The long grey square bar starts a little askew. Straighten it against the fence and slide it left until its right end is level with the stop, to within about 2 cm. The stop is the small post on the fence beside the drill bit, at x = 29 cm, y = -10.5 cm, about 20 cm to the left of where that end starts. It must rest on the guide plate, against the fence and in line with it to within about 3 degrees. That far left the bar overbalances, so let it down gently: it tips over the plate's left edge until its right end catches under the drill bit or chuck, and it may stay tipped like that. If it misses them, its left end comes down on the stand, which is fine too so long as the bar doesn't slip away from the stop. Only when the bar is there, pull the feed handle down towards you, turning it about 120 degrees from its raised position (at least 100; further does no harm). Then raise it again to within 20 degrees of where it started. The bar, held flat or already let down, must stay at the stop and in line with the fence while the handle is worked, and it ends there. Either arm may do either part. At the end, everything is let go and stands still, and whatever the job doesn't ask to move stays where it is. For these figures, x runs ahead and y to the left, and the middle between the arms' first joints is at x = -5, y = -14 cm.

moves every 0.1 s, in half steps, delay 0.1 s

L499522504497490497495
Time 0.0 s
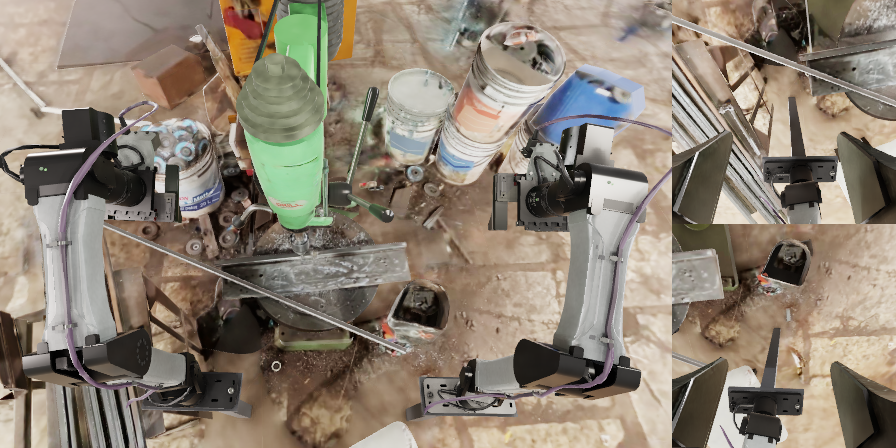C560 R595657342500587550600501500087 L418658343502587549600499497087

L497542510491478495495
L497580516484458491487
L495600522483442488490
L492620527479428487485
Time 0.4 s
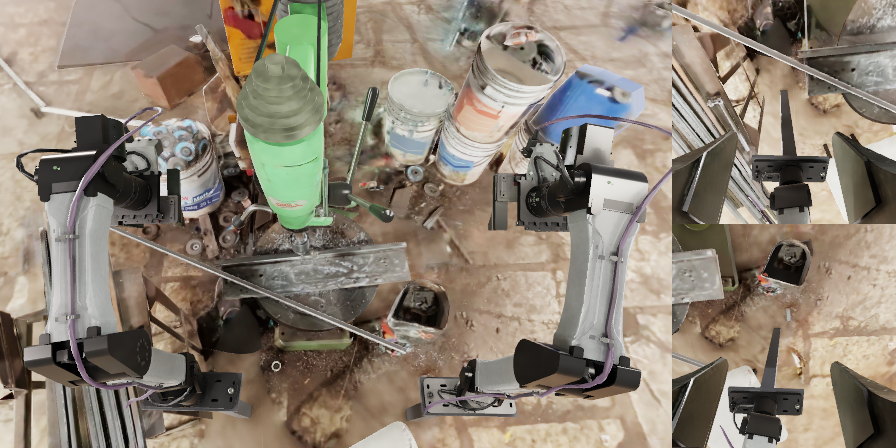C560 R595657342500587550600501500087 L418669343501592540599494512073

L493622531479422487490
L493624536479418487484
L494626532479416487489
L494624527477414487488
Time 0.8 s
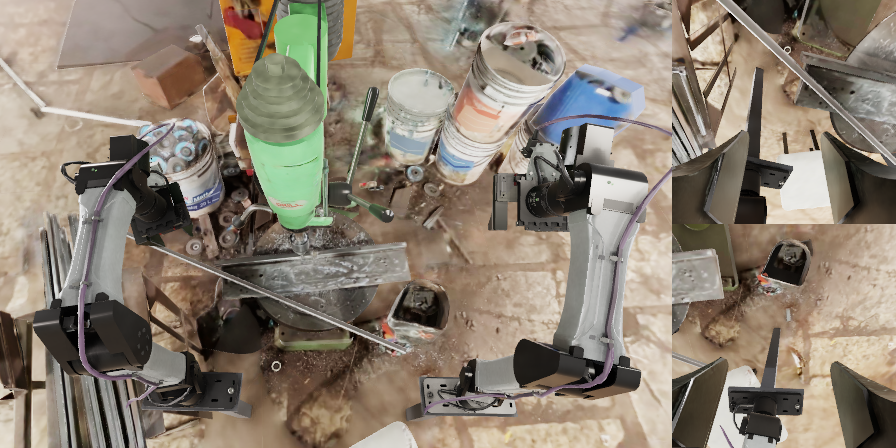C560 R595657342500587550600501500087 L418690346496597525588491547054

L493622523477414487494
L493620517474414488500
L491620510472412487500
L493600504476424491500
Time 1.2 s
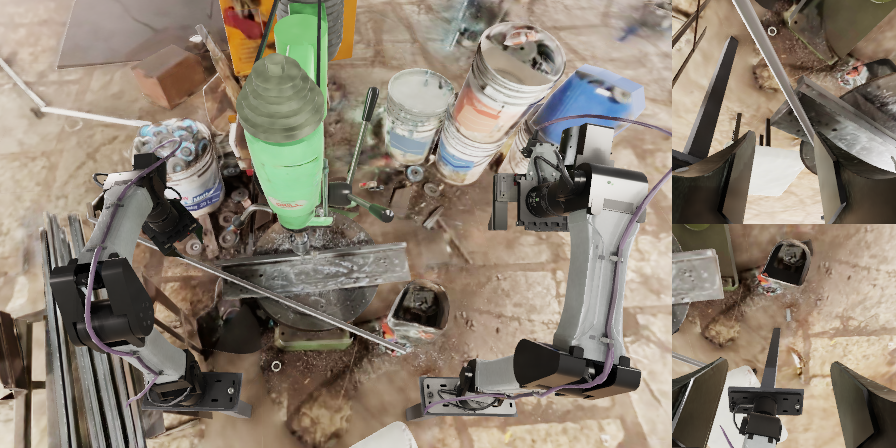C560 R595657342500587550600501500087 L419710349497600510562494578048

L496580501480436492500
L501544498487456496500
L501522496492472498500
L502510492494484498500
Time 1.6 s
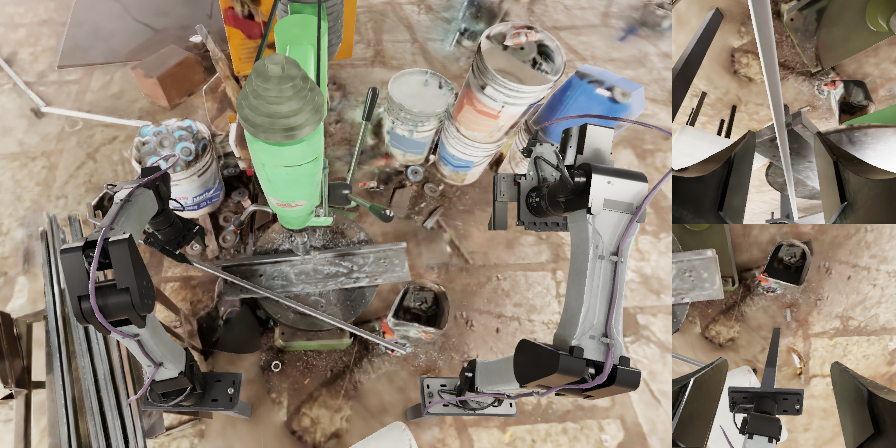C560 R595657342500587550600501500087 L418719351498600504542497591048

L504508487492490498500
L503508484490494497500
L503506482490494497500
L503506482490496497500
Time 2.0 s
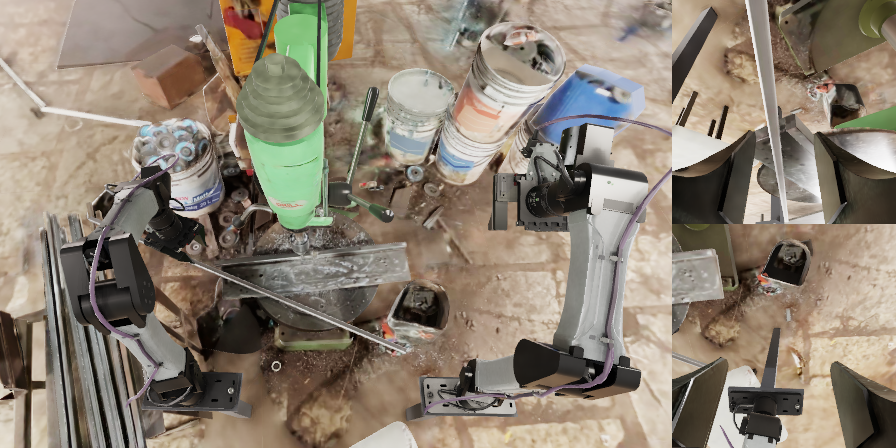C560 R595657342500587550600501500087 L418719352498600505540496592048

L503506482490496497500
L503506482490496497500
L503506482490496497500
L503506482490496497500
L503506482490496497500
L503506482490496497500
L503506482490498497500
L503504484492498498500
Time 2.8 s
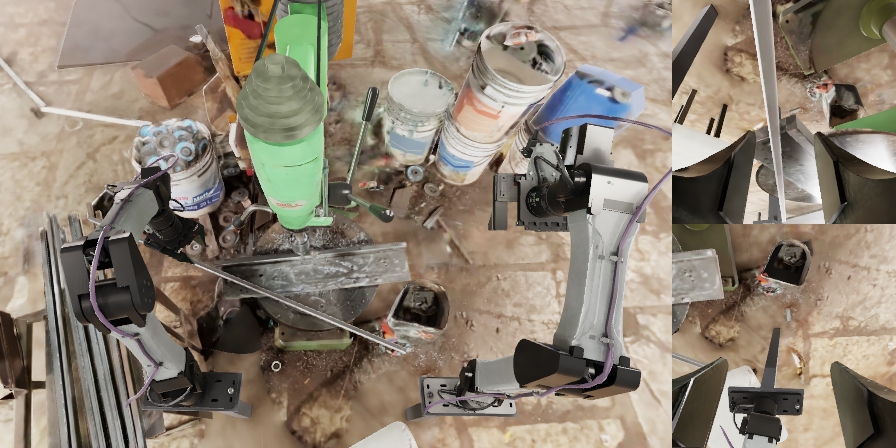C560 R595657342500587550600501500087 L418720351498600503538498592048

L502502486
L504500489
L504500489
L504500489
L504500489
L504524487
L503542484
L502544488
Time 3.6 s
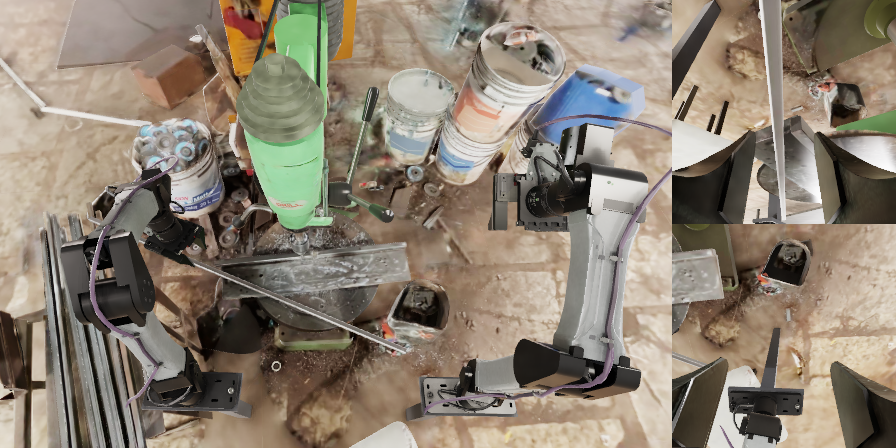C560 R595657342500587550600501500087 L419722348499600499537501593048

L499540504
L496534513508498502500
L496532513508498502500
L496524511506498502500
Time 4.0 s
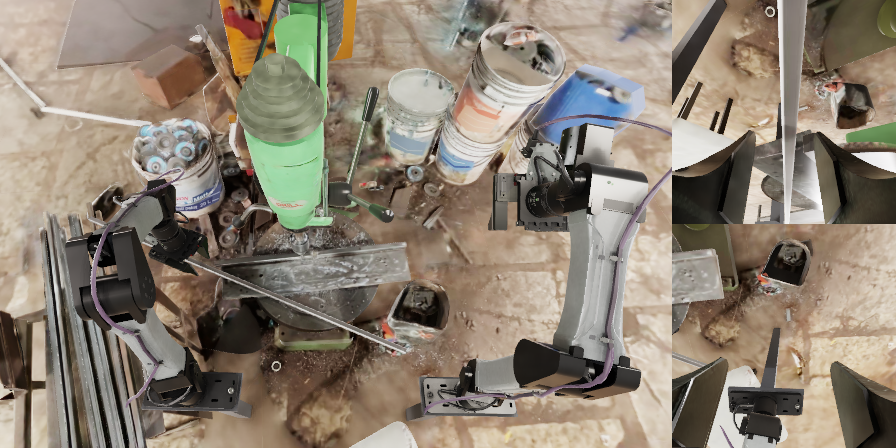C560 R595657342500587550600501500087 L419729346500600498537502593048

L496520513506500502500
L496518513506500502500
L497520510
L498520508
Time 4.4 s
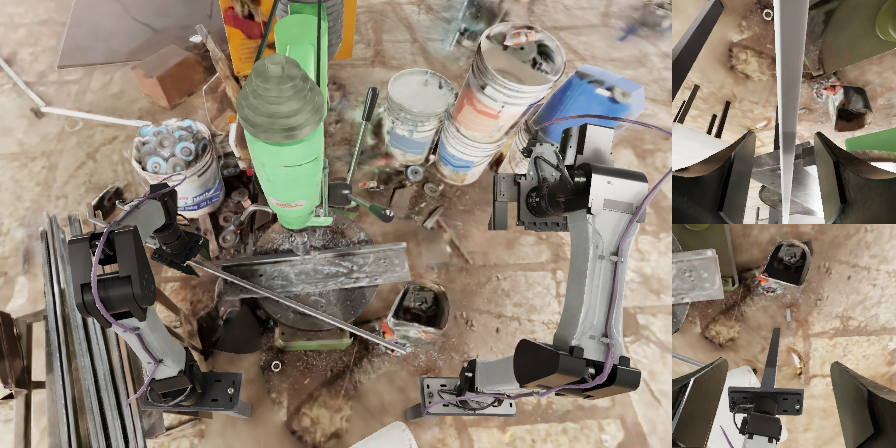C560 R595657342500587550600501500087 L419731347499600499537501593048

L498520508
L499520510
L499514510
L499510510
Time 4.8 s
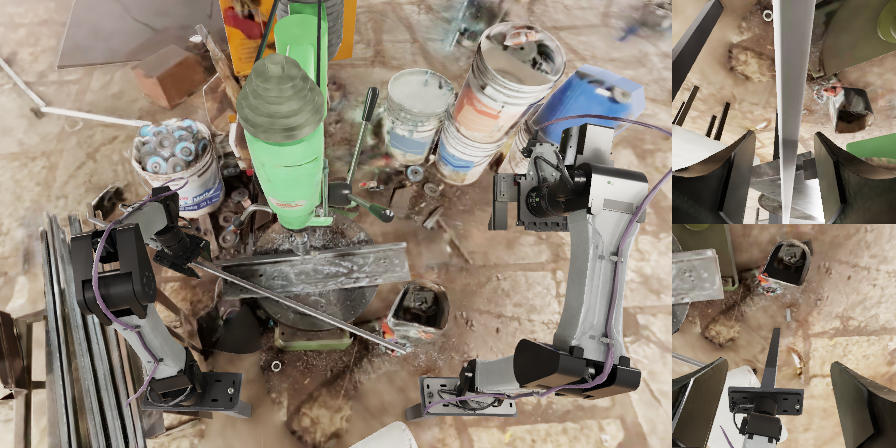C560 R595657342500587550600501500087 L419734347499600499536501593048

L500504508504500499460
L498502508504500501460
L498502506504500501468
L499502504502500501491
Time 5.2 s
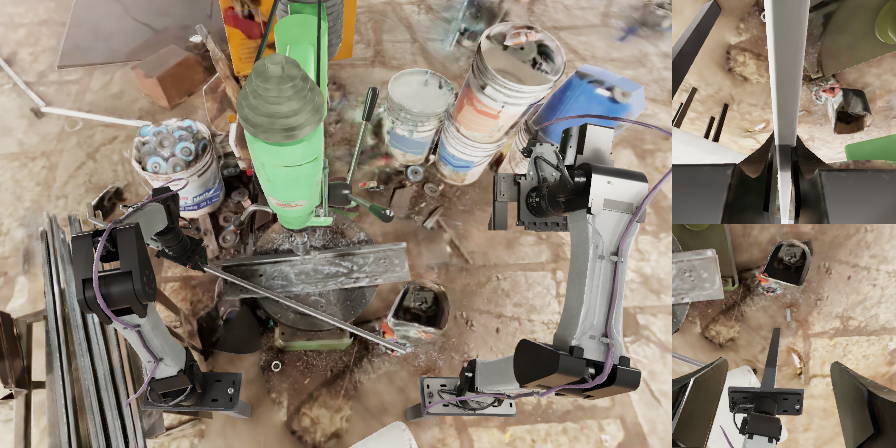C560 R595657342500587550600501500087 L419735347499600499536501593009

L498502506502500501492
L499502504502500501492
L499502504
L498502506
L498502506
L498502506
L499502504
L498502506
L498502506
L498502506
L499502504
L498502506
L499502504
L499502504
L499502504
R493498502502504507500 L499494504
R486498504504508514500 L499488504
R470494508506516527500 L489484507502498501492
R457490510509522540500 L480480511502496501492
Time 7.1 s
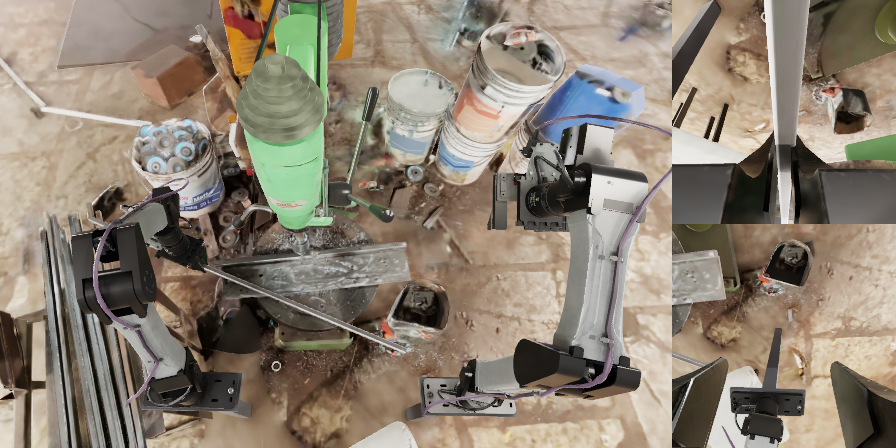C560 R594657343498586550600504498087 L419735347499600499536501593009

R447484509508526549495 L462480514502490501492
R443480510509526553495 L447480517502486501492
R437472508508526557495 L431480521504482501492
R433468507509526559500 L422480522504480501492
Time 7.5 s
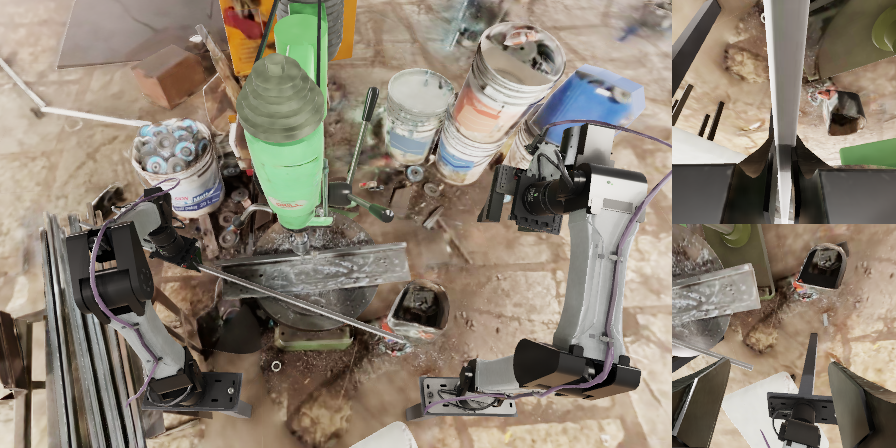C560 R588657344485584553596525487082 L413734348500600499529501596009

R430460504507524559500 L417480519503478503492
R429456501507524561500 L415480518503480503492
R427450499504520562495 L414480514503480503492
R426450496502518563495 L414480509503480503492
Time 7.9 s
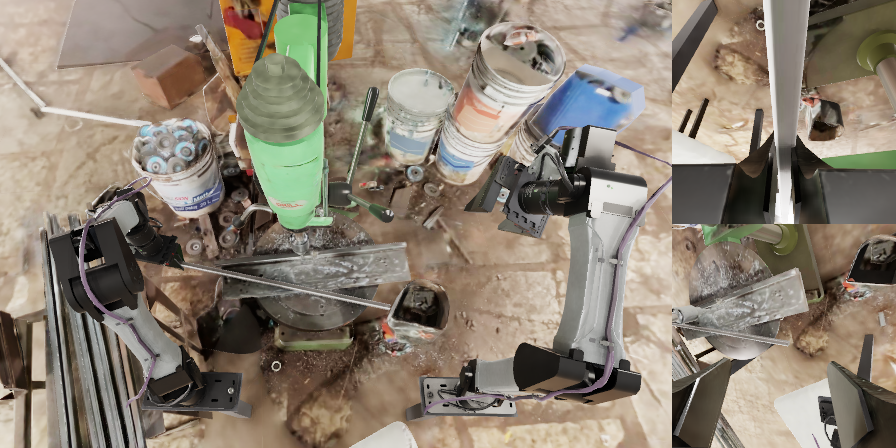C560 R579653345471577557584549477079 L401734349501600499515501599009

R423446493498514562495 L409480504503480505492
R421444491495512563500 L404480498503480505492
R440452492498508547500 L429478501505488506492
R438452485496504547500 L426478496504490507492
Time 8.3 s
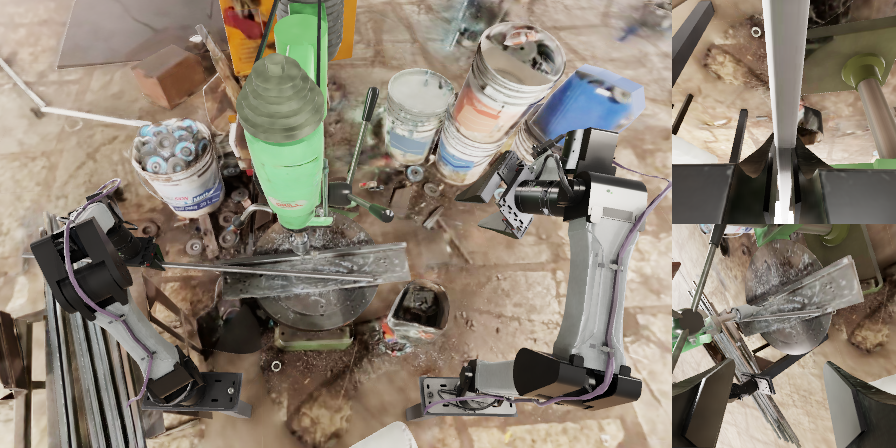C560 R571649345457569558567568469075 L388735347502600499501501600009

R434448482493502550500 L420476494504490507492
R443454482495500543500 L431476500504494507492
R440450478492498546495 L419476492504490507492
R435446474490496547495 L412474488503486509492
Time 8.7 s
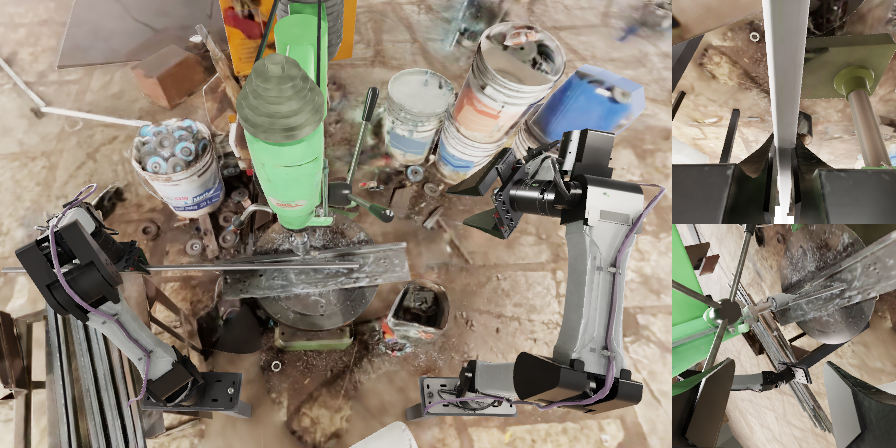C560 R564645345446563556553577465073 L380735344503600498494502600009

R445452475492496541500 L426474494503490509492
R442448470489494543500 L418472488505488510492
R440444465486492546500 L413470484505486510492
R447450467488492540500 L425468494507490511492
